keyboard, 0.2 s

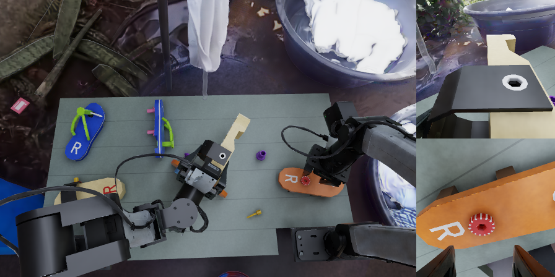R 307 720 131, -10 98 -19, 88 0 -47, 46. L 25 654 164, 47 15 87, 87 11 -49, 75. Camera 883, 2 95 31, 100 -2 0

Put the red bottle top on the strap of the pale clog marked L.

R> a3 f6 s2 x1 L> x41
